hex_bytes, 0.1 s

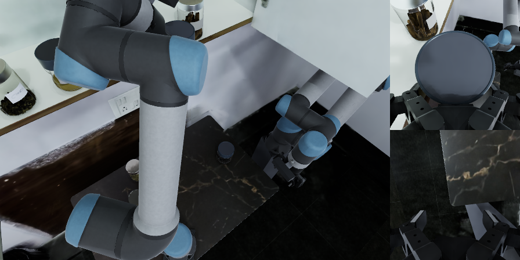R 379 912 352, -1 100 0, -49 0 87, 85. L -55 371 478, 36 82 44, 77 1 -64, 82. Camera 1151, 0 84 54, 100 0 0

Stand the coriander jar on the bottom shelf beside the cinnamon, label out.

8008008008008008000008008008008137FB7FD805
